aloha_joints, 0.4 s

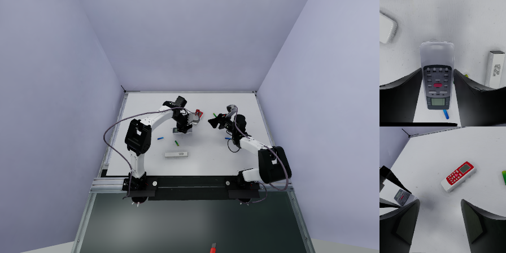R joints 12 79 32 34 -25 24, 364 -143 159, 78 60 -20, 45 -75 -49, 66. L joints -32 113 92 -52 29 54, 332 35 99, -4 -54 -84, -100 1 4, 50. Camera -171 21 957, 52 -1 -85, -1 -100 1
[-0.564, 1.970, 1.610, -0.905, 0.514, 0.946, 0.53, 0.205, 1.377, 0.558, 0.598, -0.442, 0.425, 0.70]

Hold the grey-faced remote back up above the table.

[-0.504, 1.854, 1.446, -0.568, 0.572, 0.505, 0.10, 0.282, 1.447, 0.604, 0.718, -0.435, 0.842, 0.70]
